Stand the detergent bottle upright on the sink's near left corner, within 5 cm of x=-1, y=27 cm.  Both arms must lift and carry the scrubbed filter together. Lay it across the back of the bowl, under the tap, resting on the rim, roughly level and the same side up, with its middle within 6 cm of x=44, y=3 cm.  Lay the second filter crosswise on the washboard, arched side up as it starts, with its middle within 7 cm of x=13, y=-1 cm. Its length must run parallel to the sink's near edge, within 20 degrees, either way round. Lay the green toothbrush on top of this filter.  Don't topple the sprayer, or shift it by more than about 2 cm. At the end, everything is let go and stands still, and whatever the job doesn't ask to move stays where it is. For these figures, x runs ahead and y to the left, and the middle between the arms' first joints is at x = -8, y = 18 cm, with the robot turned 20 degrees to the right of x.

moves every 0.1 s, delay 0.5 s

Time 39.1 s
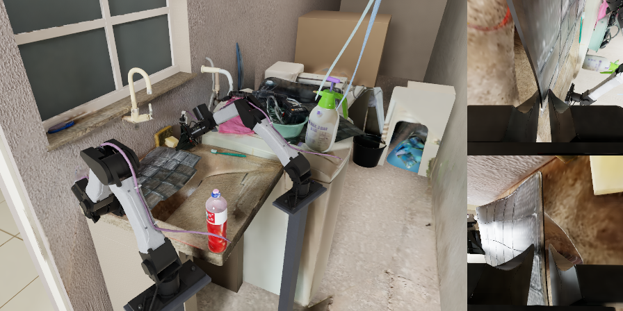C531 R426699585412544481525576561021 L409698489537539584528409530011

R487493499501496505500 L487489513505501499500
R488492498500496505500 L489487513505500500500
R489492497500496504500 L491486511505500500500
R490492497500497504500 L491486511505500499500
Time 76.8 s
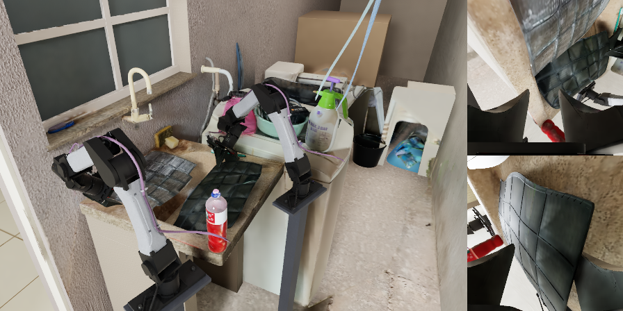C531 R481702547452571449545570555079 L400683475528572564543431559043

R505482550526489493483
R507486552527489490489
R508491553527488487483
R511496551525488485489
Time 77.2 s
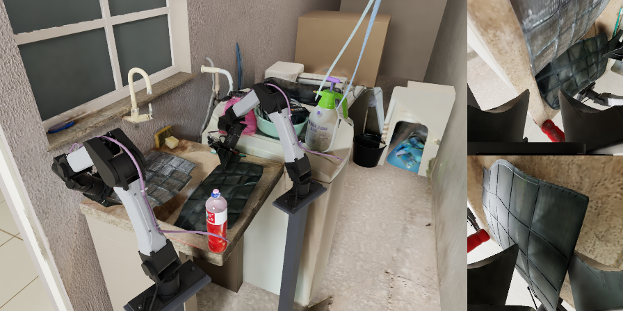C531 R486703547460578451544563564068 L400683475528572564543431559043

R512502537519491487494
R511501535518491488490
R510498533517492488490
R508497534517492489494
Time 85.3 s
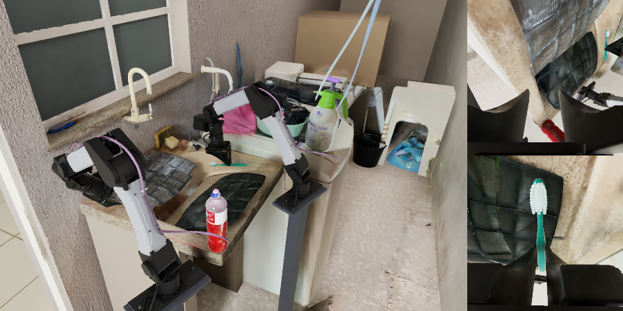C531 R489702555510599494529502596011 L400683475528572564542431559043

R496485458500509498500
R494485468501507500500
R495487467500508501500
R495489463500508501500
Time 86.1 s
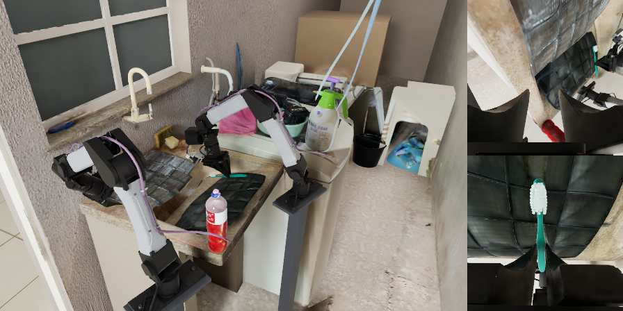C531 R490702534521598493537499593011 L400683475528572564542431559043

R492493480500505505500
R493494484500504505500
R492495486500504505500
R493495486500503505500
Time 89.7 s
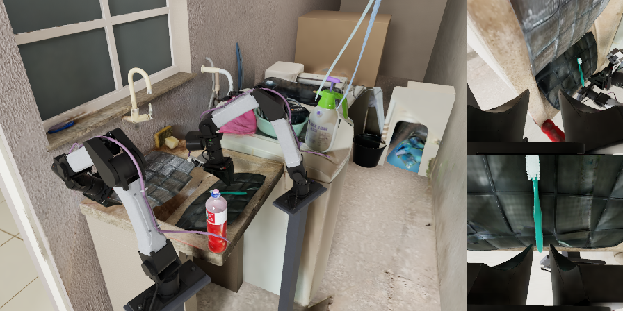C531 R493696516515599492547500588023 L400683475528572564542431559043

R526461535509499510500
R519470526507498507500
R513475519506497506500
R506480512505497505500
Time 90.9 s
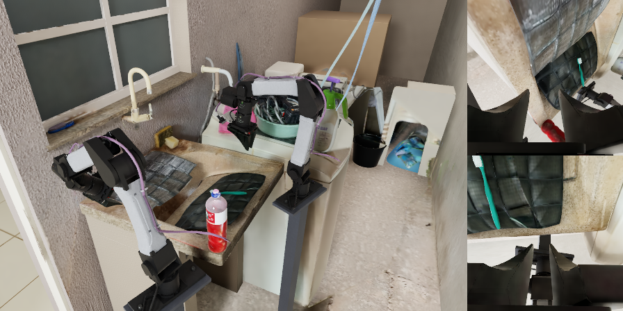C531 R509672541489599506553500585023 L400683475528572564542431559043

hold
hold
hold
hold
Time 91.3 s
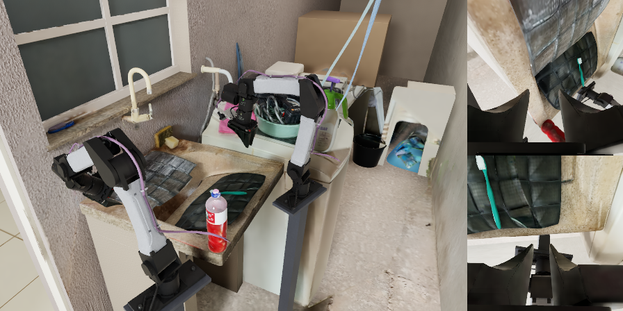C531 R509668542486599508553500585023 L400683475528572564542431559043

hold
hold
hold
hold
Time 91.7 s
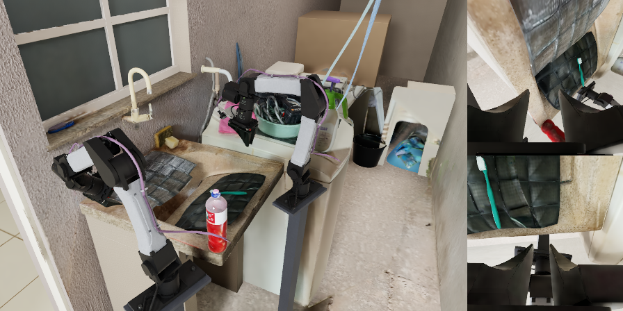C531 R509668542486599509553500585023 L400683475528572564542431559043

hold
hold
hold
hold
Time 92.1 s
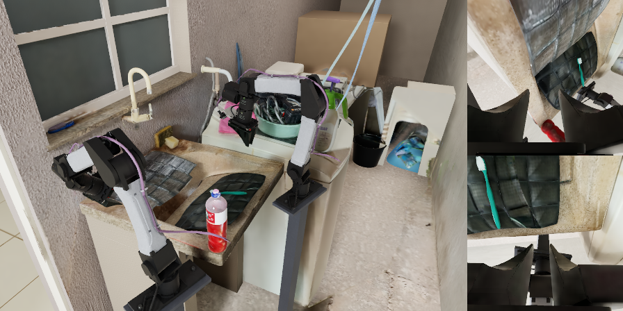C531 R509668542486599509553499585023 L400683475528572564542431559043

hold
hold
hold
hold
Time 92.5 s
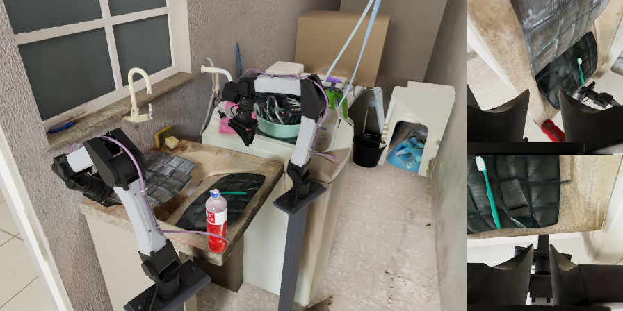C531 R509668542486599509553499585023 L400683475528572564542431559043

done
